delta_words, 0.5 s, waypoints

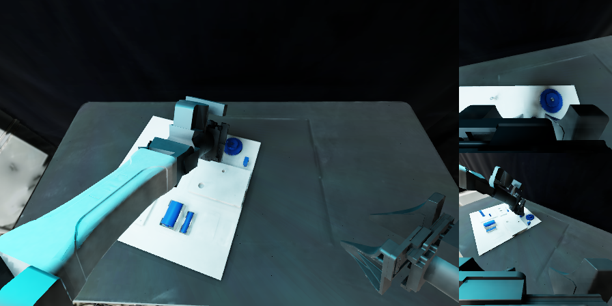R 218 369 54, -48 53 70, 83 0 56, 73. L -61 494 304, 25 69 68, 94 -2 -33, 47. Camera 530, -2 86 51, 100 3 0

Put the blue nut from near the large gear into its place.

R right 0 tipaway 0 L left 4 down 15 near 9 tipnear 2 ccw 1 tipleft 1
